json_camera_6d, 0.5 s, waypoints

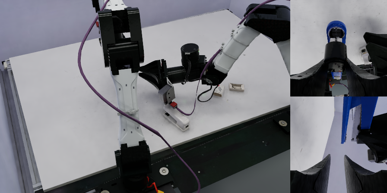R -11 -82 1064, -98 15 9, -17 -65 -74, 26. L -80 -97 1025, 9 67 74, 94 -31 17, 30. Camera 755, 0 -74 -67
{"right": {"position": [-0.011, -0.082, 1.064], "rotation": [0.048, 0.746, -0.665, -0.167, -0.650, -0.741], "gripper": 0.026}, "left": {"position": [-0.080, -0.097, 1.025], "rotation": [-0.343, -0.675, 0.654, 0.935, -0.312, 0.169], "gripper": 0.030}}

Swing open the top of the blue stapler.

{"right": {"position": [-0.019, -0.086, 1.054], "rotation": [0.061, 0.754, -0.654, -0.137, -0.643, -0.754], "gripper": 0.026}, "left": {"position": [-0.074, -0.104, 1.018], "rotation": [-0.316, -0.694, 0.647, 0.944, -0.300, 0.139], "gripper": 0.000}}
